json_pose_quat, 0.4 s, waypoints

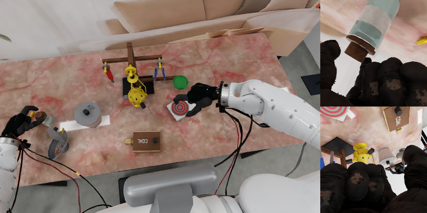R 359 -173 229, -38 67 -64, -87 -50 0, 49, tips 0 -115 204, 1 -179 202, 8 -122 130, 21 -121 123, 31 -118 111. L 487 473 94, 44 -79 -41, 87 49 0, 50, tips -18 112 192, -17 178 196, -1 122 125, 9 123 120, 18 125 100. Camera 78 -32 914, 40 -7 -91, -17 -99 0
{"right": {"position": [0.359, -0.173, 0.229], "rotation": [0.214, -0.784, 0.452, 0.367], "gripper": 0.049, "thumb": [0.000, -0.115, 0.204], "index": [0.001, -0.179, 0.202], "middle": [0.008, -0.122, 0.130], "ring": [0.021, -0.121, 0.123], "little": [0.031, -0.118, 0.111]}, "left": {"position": [0.487, 0.473, 0.094], "rotation": [0.466, 0.424, 0.726, -0.275], "gripper": 0.050, "thumb": [-0.018, 0.112, 0.192], "index": [-0.017, 0.178, 0.196], "middle": [-0.001, 0.122, 0.125], "ring": [0.009, 0.123, 0.120], "little": [0.018, 0.125, 0.100]}}

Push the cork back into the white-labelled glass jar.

{"right": {"rotation": [0.214, -0.785, 0.452, 0.367], "gripper": 0.052}, "left": {"position": [0.489, 0.471, 0.094], "rotation": [0.468, 0.426, 0.723, -0.278], "gripper": 0.000, "thumb": [-0.006, 0.123, 0.188], "index": [-0.009, 0.165, 0.191]}}
